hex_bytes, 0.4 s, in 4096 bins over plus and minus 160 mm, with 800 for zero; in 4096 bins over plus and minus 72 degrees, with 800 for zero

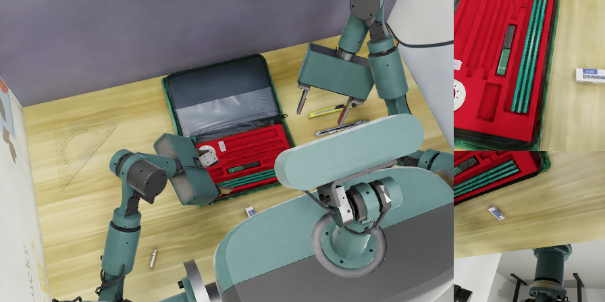R 207 1003 619, -25 87 -43, 96 18 -20, 86. L -21 1065 504, 59 75 30, 45 0 -90, 86. Camera 1196, 0 89 46, 100 0 0

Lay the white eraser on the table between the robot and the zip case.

80080080080080080000280F7FA7F380D80A805006
